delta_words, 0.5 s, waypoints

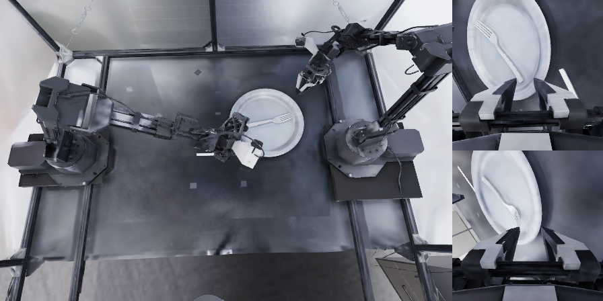R 253 807 483, -48 77 -43, 58 64 51, 34. L 50 797 312, 44 82 38, -41 55 -72, 28. Camera 870, 0 95 31, 100 0 0

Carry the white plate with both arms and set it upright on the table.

R right 0 tipaway 0 close 1 L left 25 down 1 near 19 tipaway 8 cw 8 tipleft 1 open 5
